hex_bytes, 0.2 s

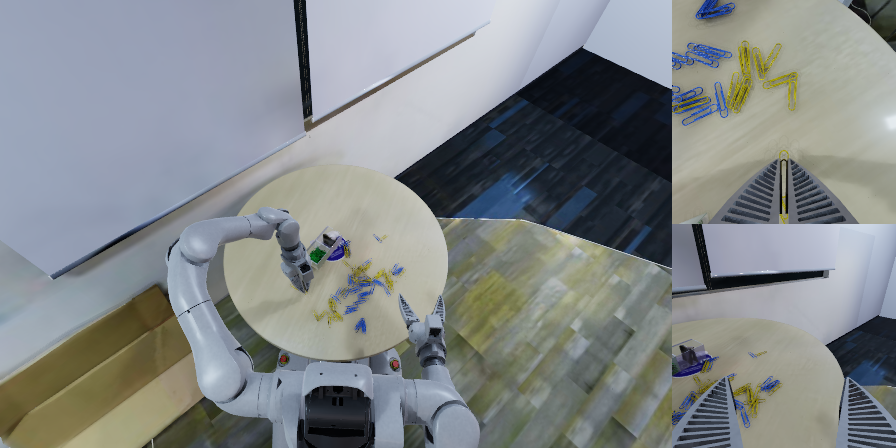R 276 1152 495, 3 34 94, 100 1 -4, 119. L -112 1281 584, 12 97 -19, -83 0 -55, 5. Camera 1317, 0 83 56, 100 0 0

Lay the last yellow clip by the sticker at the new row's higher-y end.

80080080080080080001E7998B67EE8657FD65BF65
